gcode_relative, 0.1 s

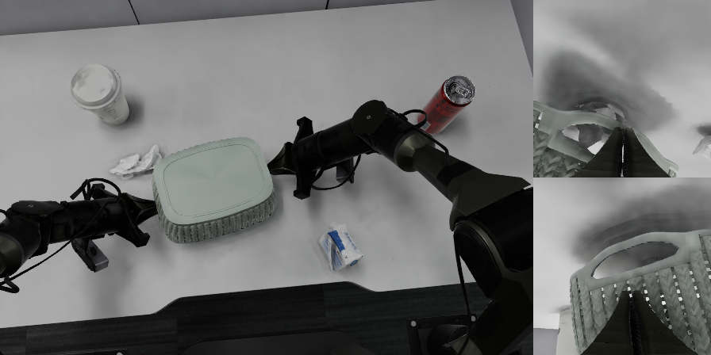R 328 -38 75, -1 68 -73, -97 16 16, 0. L 278 186 61, 23 -60 -76, 74 62 -27, 0. Camera 99 -2 859, 26 -2 -96, -9 -100 0

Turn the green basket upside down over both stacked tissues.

T1 G91 G1 X2.2 Y-2.8 Z-5.7 A-0.2 B-0.2 C-0.6 S0.0
T2 G91 G1 X-0.2 Y-0.5 Z-7.6 A-0.1 B0.0 C-0.1 S0.0
